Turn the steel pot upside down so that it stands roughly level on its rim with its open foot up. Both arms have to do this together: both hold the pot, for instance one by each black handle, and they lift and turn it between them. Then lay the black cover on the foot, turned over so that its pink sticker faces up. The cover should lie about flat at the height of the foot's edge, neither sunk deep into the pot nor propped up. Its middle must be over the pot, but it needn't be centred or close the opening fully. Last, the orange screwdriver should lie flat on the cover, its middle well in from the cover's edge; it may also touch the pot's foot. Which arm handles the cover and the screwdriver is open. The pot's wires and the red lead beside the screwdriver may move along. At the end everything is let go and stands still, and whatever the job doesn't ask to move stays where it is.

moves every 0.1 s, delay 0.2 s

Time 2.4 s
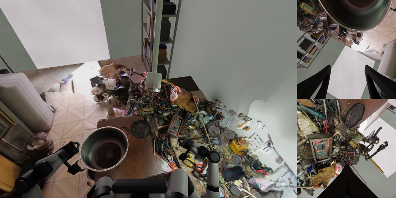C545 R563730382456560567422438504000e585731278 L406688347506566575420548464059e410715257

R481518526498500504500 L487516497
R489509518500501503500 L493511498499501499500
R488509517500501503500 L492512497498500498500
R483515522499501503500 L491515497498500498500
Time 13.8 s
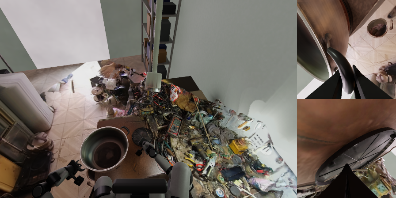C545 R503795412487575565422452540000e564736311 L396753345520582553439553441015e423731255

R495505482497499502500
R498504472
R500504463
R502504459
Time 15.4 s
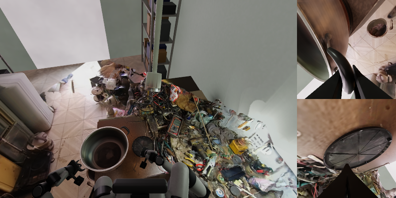C545 R509781387492585552408474528000e583728302 L396753345520582553439553441015e423731255

R492489506503499503500
R492488507503499503500
R491488507503499503500
R493490506503499502500
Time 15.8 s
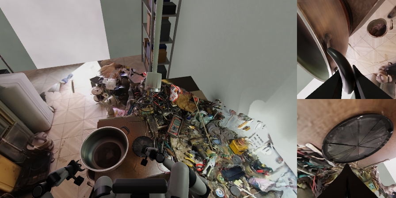C545 R509781388493585553408474528000e583726304 L396753345520582553439553441015e423731255

R494492505502499502500
R496494503
R498497501
R498498501
hold
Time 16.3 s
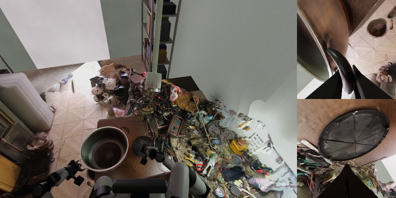C545 R508779389491584554408473527000e583726305 L396753345520582553439553441015e423731255

hold
hold
hold
R496501514500496497540
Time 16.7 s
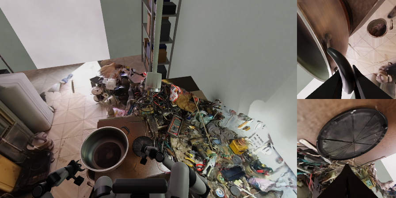C545 R508779389491583554408472527000e582726306 L396753345520582553439553441015e423731255

R492502528500492494540
R490499536500490493540
R488498537500490494536
R489499538501490494523
R489500536500491494510
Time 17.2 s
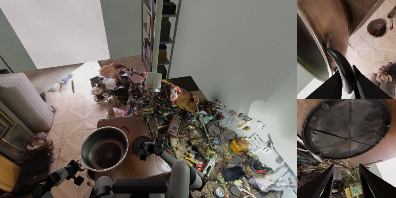C545 R505780399491585552403480517049e577725315 L396753345520582553439553441015e423731255

R489501536500491493500
R489502538501490493500
R490502537501490494500e468489528
R490506535501491494500e465487527
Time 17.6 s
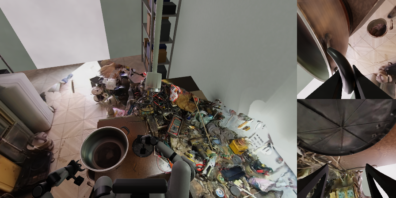C545 R500783414492586550400490500064e565721329 L396753345520582553439553441015e423731255

R489511533500491494500
R489512530500491494500
R490515521500495497500
R491521513
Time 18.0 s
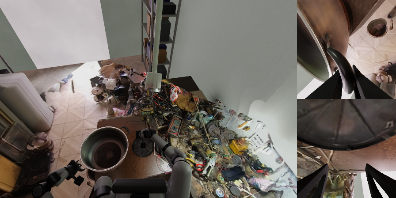C545 R497788427493587548401500487064e552715339 L396753345520582553439553441015e423731255

R497523503
R500520495e489492504
R502513490500500500500e503494502
R505508486499498499500
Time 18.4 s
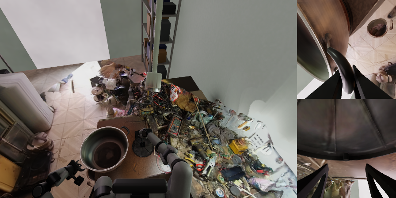C545 R495796430493587548401499486064e543711344 L396753345520582553439553441015e423731255

R508507485
R517510483498500497500
R515511478497499497500
R515511474496499497500
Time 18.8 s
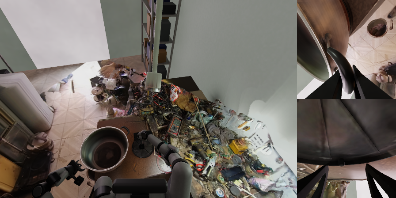C545 R493796426490587549402498483064e546711343 L396753345520582553439553441015e423731255

R516511470496499497500
R517511467495498497500
R517512465496499497500
R518511465497501497500
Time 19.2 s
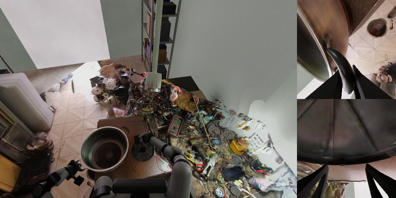C545 R494796416488588546402497479064e556713339 L396753345520582553439553441015e423731255

R518513464496502497500
R517513464496501497500
R517512464497501497500
R517513462496501497500
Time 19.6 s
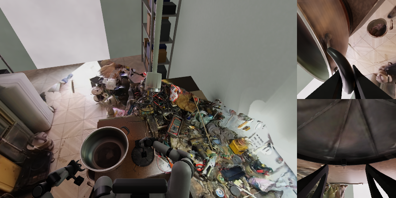C545 R497795407488589545402498479064e564713335 L396753345520582553439553441015e423731255

R517513462496501497500
R517513462496500497500
R515512465496500497500
R515512468496500497500e515506484
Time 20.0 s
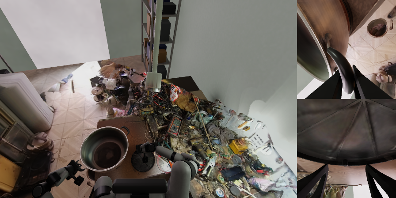C545 R499795394488589544402498479065e573714329 L396753345520582553439553441015e423731255

R514511472496500497500e513506485
R514511474496500497500
R514511477497501497500
R513510477497501497500
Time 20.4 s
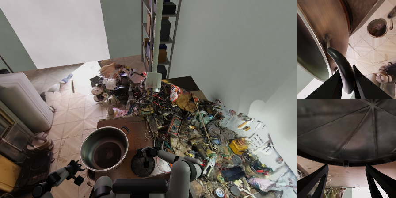C545 R501795387488590542403497478065e577714326 L396753345520582553439553441015e423731255

R515488486498495499500
R519466496498489501500
R512451517501487503500
R501447533504487504500e507476511
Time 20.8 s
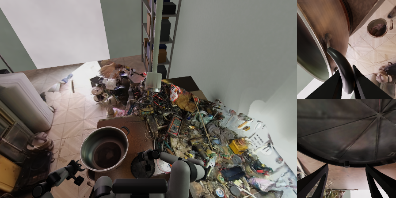C545 R504791378484592536405495470065e582710324 L396753345520582553439553441015e423731255

R491451535503487504475e497485515
R483456530501488504475
R477457530500488505486
R476455534501489505500
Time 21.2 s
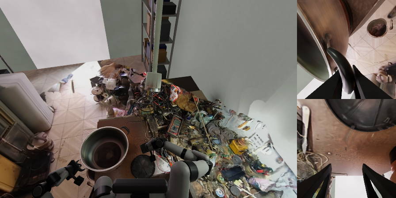C545 R503774389474590535411492454046e584701328 L396753345520582553439553441015e423731255

R475455534501490503500
R472455531500490503500
R468456529499490502500e463490526
R467457529498491502500e457488526
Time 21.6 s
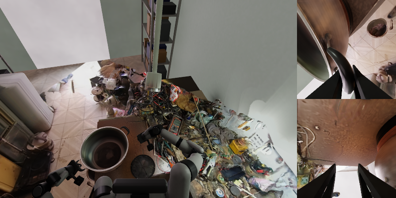C545 R493757401463588528421486441038e575695338 L396753345520582553439553441015e423731255

R469471519498493502500
R478483511499496500500
R486491508499498500500
R491494508499499500500
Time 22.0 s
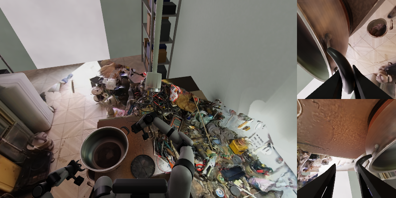C545 R481742410458588521429482432038e560690348 L396753345520582553439553441015e423731255

R493494507499499500500
R493493506
R495494506499499500500e490488504
R496495506e491487503
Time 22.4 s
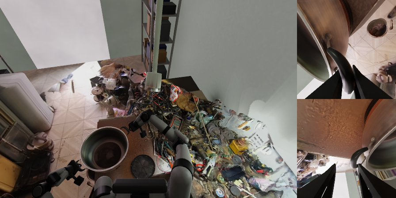C545 R477741412458589519430481431038e555688350 L396753345520582553439553441015e423731255

R496496506
R494497503
R497500502
R501501502
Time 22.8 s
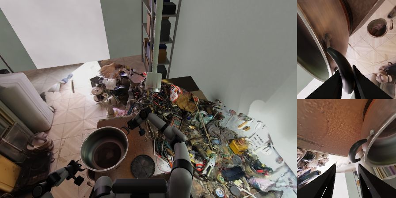C545 R475739414457589517431480431038e551684351 L396753345520582553439553441015e423731255

R502501502
R502501502e498495501
R502501501
R502500501
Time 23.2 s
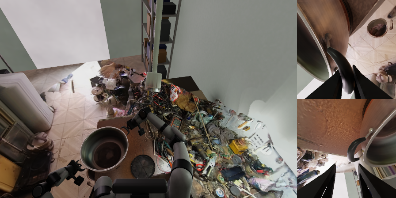C545 R474739414457589518431480431038e550684351 L396753345520582553439553441015e423731255

R502501501
R502501501
R492513502498499500500
R482524502497498500500
R482519497497498500500
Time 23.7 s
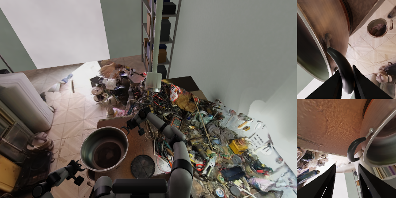C545 R474739415457589517430480431038e549683351 L396753345520582553439553441015e423731255

R482515495498498500500
R485517501498498500500
R486520501e475493500
R485518499e477492499
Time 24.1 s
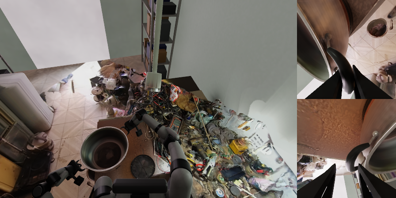C545 R469747416458590514431478431038e541684352 L396753345520582553439553441015e423731255

R490507500501499501461
R495499500501500500461
R499499500501500500476
R500499501501500500482
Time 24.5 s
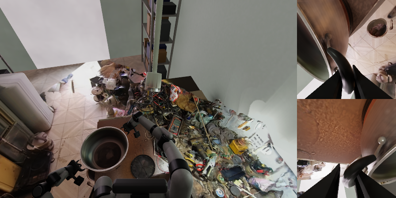C545 R465753415457589512432477430021e533683352 L396753345520582553439553441015e423731255

R500500500501500499482
R500500500501500499482
R500497499499500501490 L500491501503501496490
R500493498497500502490 L500482503505502491490
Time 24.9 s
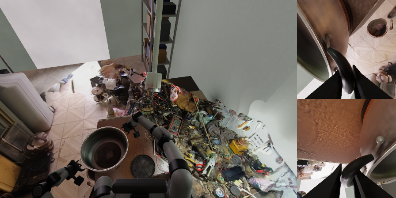C545 R465753415457589512432477431018e533683352 L396753345520582553439553441015e423730255

R501490498495501504490e499490500 L500472505508503488490
R502489498494502505490e500489501 L500465508511502488490
R502485498493503505490 L500461509513502486490
R504486497493503505490 L500461510513502485490
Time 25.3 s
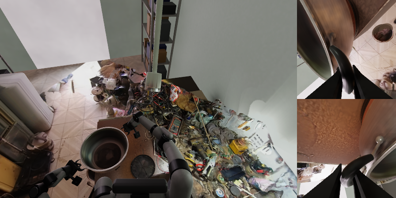C545 R466753414455589508431471433018e534682352 L397747345533575557445564446015e419727255

R503489498495502504490 L500472508509502490490
R505491498495503505490 L503475508508502490490
R507491497493504505490 L504474508509502488490
R509492496493504505490 L504473509510502488490e496501508
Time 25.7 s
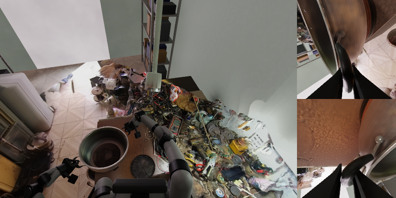C545 R467751412452587503431464437018e535681352 L397739347543565563454576454014e416725255

R504493499496502503490e509509500 L502480507507501493490e499503508
R504494499496502503490e509511500 L502482507506501495490
R505496498496503503490 L502482507506502494490
R505496496496502503490 L503483507506502493490
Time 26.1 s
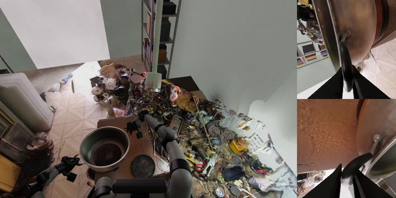C545 R470751411448586498430457444018e539683352 L398735349552556565462583459013e414724257

R505494498496502503490 L503481507506501493490
R504492498496502503490 L503479508507501493490
R504492498496502504490 L502479508506501493490e499503508
R504493499497502503490 L502480508506501493490e499504509
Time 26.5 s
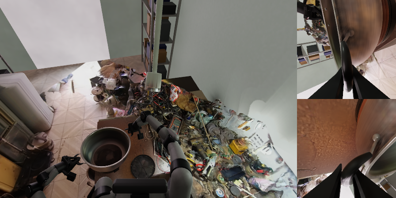C545 R473752409447585495429452448017e542686352 L399733350557550566468587462012e413724258

R500492500498501503490 L500482506506500496490
R498492501e502503500 L498485503505499497490
R498492502e502504500 L498486503504499497490
R498493502 L498487503504499497490
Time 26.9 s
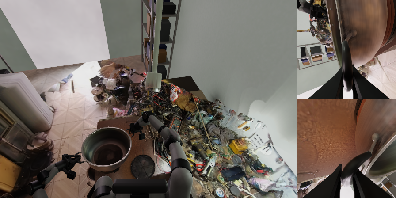C545 R475752408446584493429450451017e544686352 L401731352560547565470588464011e413724260

R498493502 L498487503504499498490
R498492502 L498488502504499498490
R499494502 L499490502503499498490
R500496501 L499494501
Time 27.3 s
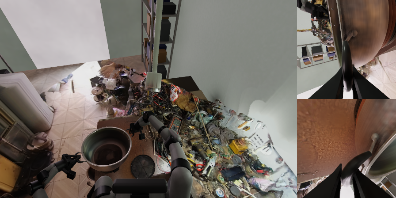C545 R475752408445583493429449452017e544687352 L400730352560546566471589465011e413725260

L500497501
hold
hold
hold
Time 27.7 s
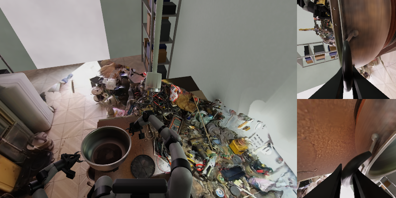C545 R474750408444583494429449451017e546687351 L400728352560543567472590467011e412724260

hold
R510502493494504502490 L505492506501502492490
R520503487487507504490 L510485512502504485490
R527506483484509506490 L515487515500506482490
R528508483483510506490 L516489516499506483490
R526508480483510506490 L516487516499505482490e498504511
R526510479483510504490 L515489515499504483490e502508511
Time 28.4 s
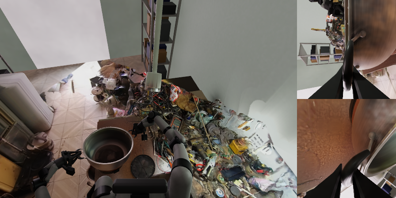C545 R483750403437576485429436470016e553689350 L404723357571527565493595469012e411724262

R522508478483509505490 L515491514498504485490
R520507480484509506490 L513495512498503485490
R517506480484510506490 L510496512497502484490
R514506479484511506490 L509498512496502485490
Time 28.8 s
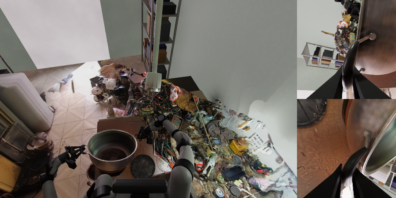C545 R491753395431569477431428492016e562689347 L408719363577514562511593465014e410724266

R512505481484511505490 L507501510495502486490
R510503483484512505490 L507503510495502486490e504506505
R508501486485512505490 L506505510494502487490e504506505
R506500486485513505490 L505507509494502488490
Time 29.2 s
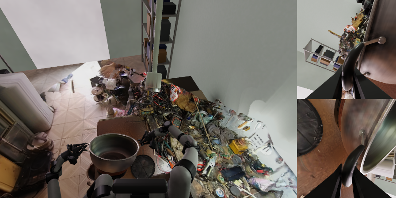C545 R496754385423557472438424518016e569688343 L409719368579500561531586460015e410725267

R505501487485513504490 L504512507492502489490
R503500488484513504490 L503514508491501490490
R503498492485512504490 L501514509491501490490
R501498493485512503490 L500515509491501490490
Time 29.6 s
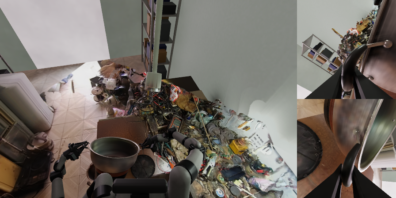C545 R497754378415545474448427544015e575686339 L409721372578492562546575452016e410726269

R500499494484512502490e513502489 L500516510490502491490
R499499494484512503490e513503489 L501516510490502492490
R497499497484512503490 L501517510489503493490
R496501497483511502490 L500517510488503493490
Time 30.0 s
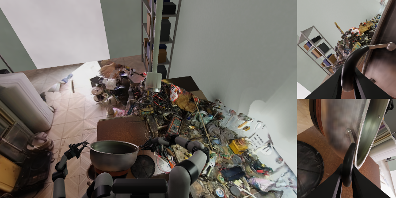C545 R497752376409536480460437567014e579685336 L406727376575489565557559444016e410726270

R495501498483511501490 L500517510488503494490
R495501500483511501490 L500517510488504494490
R494501503484511500490 L500517511488504495490
R493503505483511500490 L500516510488504496490
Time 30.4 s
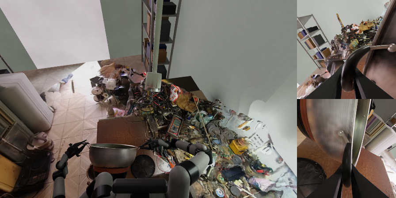C545 R494750376405529488475453585012e582685333 L403734381574491567564542435017e407724273

R492502507483511500490e505504495 L500515510487505496490
R493503508483511500490e505505495 L501514509487506496490
R492504508482511501490 L502512509487507497490
R492506509482511500490 L502509509487507498490
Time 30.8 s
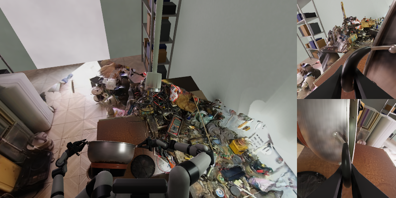C545 R490748379404526497489472595012e583684332 L398741386572497569568522430017e404721277

R492506510482510500490 L502506508487507498490
R493508510482510500490 L501504507487507498490e493488514
R493509512482511500490 L501503506487506499490
R494509514482512500490 L501502506487506499490
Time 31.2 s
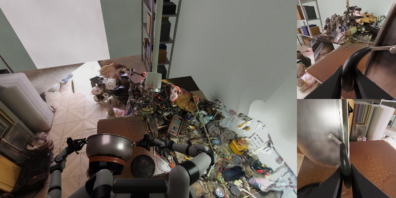C545 R487748383403525504503496600014e583684332 L394747391573508568568503427017e401717283

R495512514481512499490 L502503505486505500490
R494513513481512499490 L501501503487505500490
R494516512482511499490e498515500 L501501502487504500490
R495519510482511499490e497517500 L502501502486504500490
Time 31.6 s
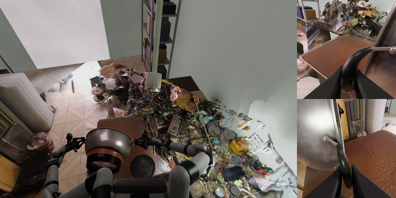C545 R483750388404527512518523596016e582686333 L390751395573522565568484429018e398711288

R496523506480511499490 L503501501486503500490
R496526503480510499490 L503500500486503500490
R495526503481509498490 L503499501487503501490
R496526501480509498490 L504498502487503501490
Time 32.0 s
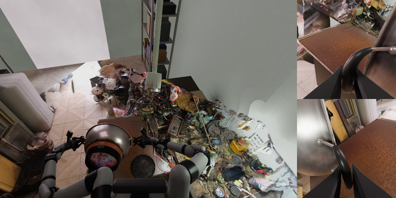C545 R481754392406530517529542586018e580689334 L388754395571535561570470436018e395705291

R495527499480508498490 L504498502487502502490
R496529497480507498490 L504498502487501502490
R496529494479506497490 L505499503487501503490
R497529492479506496490 L505499503487501503490
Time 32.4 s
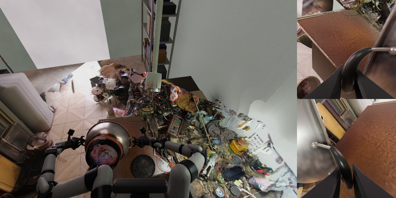C545 R480762395409537521540560569019e577693336 L387759396567551554574458447018e394699296

R496526491480506496490e491518501 L504499505488500504490
R497525491480505497490e491518501 L504501506488499504490
R499527488479504497490 L506505505487498504490
R499526487479504496490 L508507505487498504490
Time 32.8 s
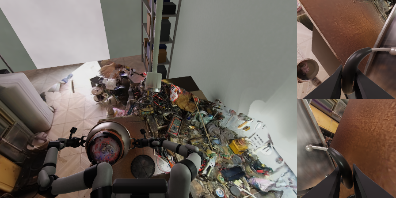C545 R480771395414547519550573547019e573697337 L386762396561566543579453461018e394695302

R500523489480503495490 L508508507488499505490
R499521489480502495490 L507509508488499507490
R501520490480502494490 L508513508488499508490
R502518490481502494490 L509518508488499508490
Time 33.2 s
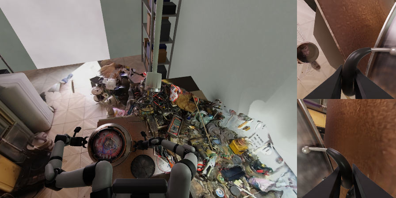C545 R482781393419557510558578523018e568701339 L388769396552579531585453477018e398695310

R501516493484502494490 L507525507491499509490
R500516495487501493490e477509506 L506531506494499510490
R497512496490500494490 L503529502495500509490
R495509496493500495490 L501528499496501506490
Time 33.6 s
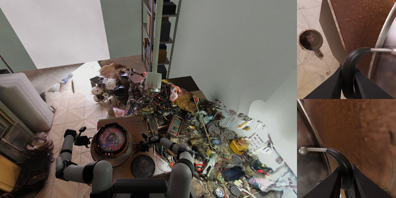C545 R486790391427568498568573500018e560703342 L391780399539590520592462490018e405698321

R493505498495500497490 L500524500498502504490
R492502500497500498490 L499520501500503504490
R492500501498500499490 L500516503500503504490
R492497501 L500509502500503503490
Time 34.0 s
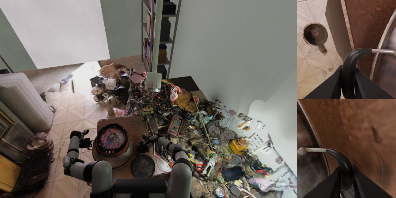C545 R487795390433574493574567495018e555705343 L390789398533593517594467495018e410702326

R493498501499500500490 L499508501500503502490e505506502
R493498501 L501509501500504501490
R494499500498499500490e489495504 L501511498499504500490
R494500500498499500490e488494504 L503510497499504500490
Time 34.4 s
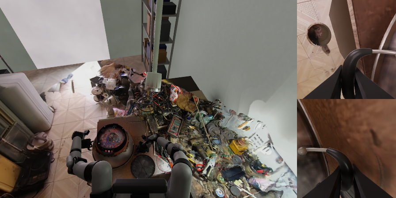C545 R486796390435576493576565494017e552704344 L389793399529594517596471496018e413704328

R493500499499500500490 L503508500500505500490
R495502499 L504508502500505500490
R495502499500500500490 L501507500500505501490
R495502499e492497502 L505504500500505500490
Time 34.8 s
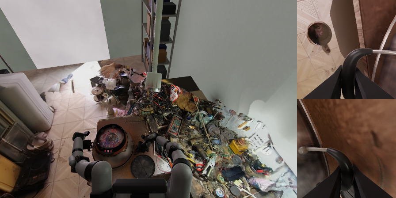C545 R486796390436577491577563494017e549703345 L389797398528595516596472497018e416705330

R494501499e492497502 L504502500500505499490
R493500500 L504502500500505500490
R495502499 L502500500500505500490
R495502499 L504500501500505499490
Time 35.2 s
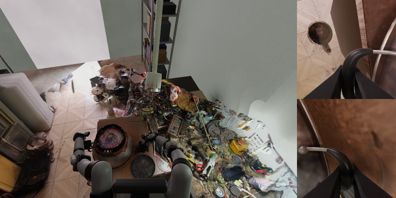C545 R486796390437577490578563494017e548702345 L389798398528595516596472497018e417705332

R495502499 L504500501500505500490
R494501499 L503500500500504499490
R494501499 L503500500
R494501499 L503501499
